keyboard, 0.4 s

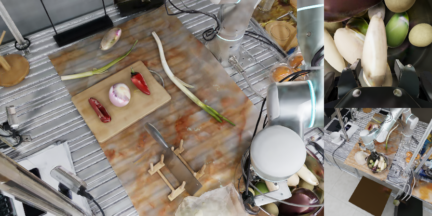R 370 890 221, 32 94 13, -91 34 -21, 62. Camera 990, 2 89 45, 100 -2 0

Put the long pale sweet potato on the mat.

> d1 f4 w1
